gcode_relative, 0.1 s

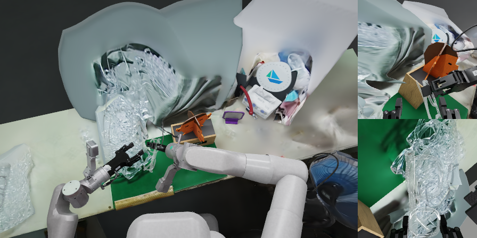R 424 66 184, 43 50 -75, 7 81 58, 46. L 405 143 209, 65 -74 -20, -64 -67 39, 57. Camera 73 -12 1133, 44 -2 -90, -6 -100 -1

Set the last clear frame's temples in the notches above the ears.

T1 G91 G1 X0.0 Y0.0 Z0.0 A0.0 B0.0 C0.0 S0.0
T2 G91 G1 X3.3 Y2.7 Z2.9 A2.1 B-2.4 C-0.2 S70.0
